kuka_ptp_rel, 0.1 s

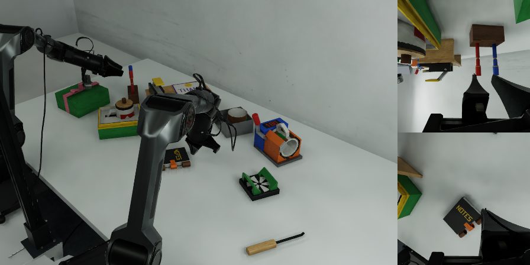R joints 23 122 -91 19 50 5, 408 -55 47, 12 33 -94, 18 -94 -30, 0. L joints 35 113 -74 -82 54 -62, 478 411 141, 79 -43 -44, 49 87 3, 35. Camera -274 -748 738, 60 59 -54, 70 -71 -1

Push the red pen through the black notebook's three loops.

L: PTP_REL {A1 0.01, A2 0.09, A3 -0.14, A4 0.01, A5 0.09, A6 -0.11}
L: GRIP(34.6)
